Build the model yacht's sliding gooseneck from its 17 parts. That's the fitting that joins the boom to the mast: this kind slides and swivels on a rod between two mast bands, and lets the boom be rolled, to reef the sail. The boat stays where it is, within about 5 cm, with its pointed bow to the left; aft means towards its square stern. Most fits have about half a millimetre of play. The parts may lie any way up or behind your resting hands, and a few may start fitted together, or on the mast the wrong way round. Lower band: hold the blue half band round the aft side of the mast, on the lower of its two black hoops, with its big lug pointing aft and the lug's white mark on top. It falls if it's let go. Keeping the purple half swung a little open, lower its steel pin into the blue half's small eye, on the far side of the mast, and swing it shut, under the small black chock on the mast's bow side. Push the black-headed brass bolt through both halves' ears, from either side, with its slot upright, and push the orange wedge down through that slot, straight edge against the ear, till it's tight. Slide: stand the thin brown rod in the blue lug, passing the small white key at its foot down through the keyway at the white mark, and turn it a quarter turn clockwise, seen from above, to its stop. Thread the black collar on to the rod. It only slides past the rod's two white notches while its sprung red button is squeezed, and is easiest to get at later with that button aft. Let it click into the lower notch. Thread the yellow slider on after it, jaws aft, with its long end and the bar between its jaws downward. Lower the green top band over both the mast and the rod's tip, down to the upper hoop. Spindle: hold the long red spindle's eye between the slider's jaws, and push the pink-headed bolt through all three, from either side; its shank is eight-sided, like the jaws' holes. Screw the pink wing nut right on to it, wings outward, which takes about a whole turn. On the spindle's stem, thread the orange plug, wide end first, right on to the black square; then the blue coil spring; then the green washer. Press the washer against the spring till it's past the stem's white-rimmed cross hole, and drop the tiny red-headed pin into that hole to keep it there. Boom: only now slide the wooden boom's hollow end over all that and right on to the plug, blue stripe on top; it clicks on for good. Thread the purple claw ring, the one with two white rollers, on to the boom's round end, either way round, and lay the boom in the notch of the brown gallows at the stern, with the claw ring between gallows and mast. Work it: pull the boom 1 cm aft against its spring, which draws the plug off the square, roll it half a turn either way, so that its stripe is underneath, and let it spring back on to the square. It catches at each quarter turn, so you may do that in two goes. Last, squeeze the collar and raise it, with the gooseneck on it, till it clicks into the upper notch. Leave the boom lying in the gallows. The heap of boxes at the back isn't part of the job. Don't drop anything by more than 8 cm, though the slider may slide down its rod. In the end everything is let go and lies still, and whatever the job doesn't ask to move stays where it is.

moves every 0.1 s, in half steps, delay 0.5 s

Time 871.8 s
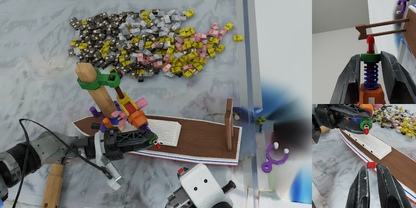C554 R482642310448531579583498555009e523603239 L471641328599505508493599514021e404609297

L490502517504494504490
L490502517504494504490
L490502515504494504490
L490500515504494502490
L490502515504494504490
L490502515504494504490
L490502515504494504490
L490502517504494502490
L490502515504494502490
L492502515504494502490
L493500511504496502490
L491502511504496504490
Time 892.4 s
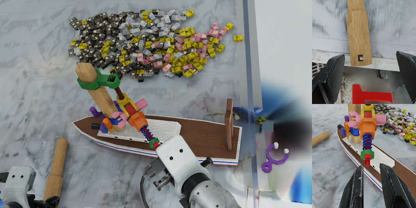C554 R474638320448535578583498556017e524605248 L400666309503586551599503490059e379605251

L489508489494494501500
L491506491
L493504493
L493504493
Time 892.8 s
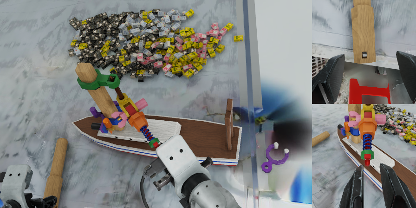C554 R474638320448535578583498556017e524605248 L398667308501589547600501496059e379605252

L493504493
L495504493
L495504493
L495504493
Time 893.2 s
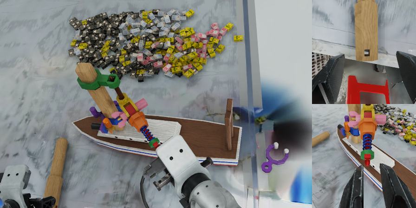C554 R474638320448535578583498556017e524605248 L397667308501590544600500498059e379605252

L495504493
L495504493
L496502496
L498502498
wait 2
L498504500
L498508502
L498510504
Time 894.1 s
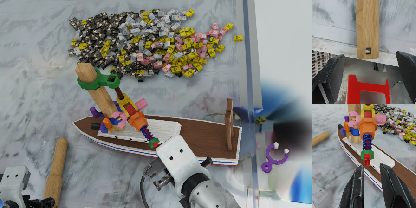C554 R474638320448535578583498556017e524605248 L397667307500590544600500499059e379605252

L498512504
L498512504
L500512504
L500512504
L500508504
L498508504
L498510504
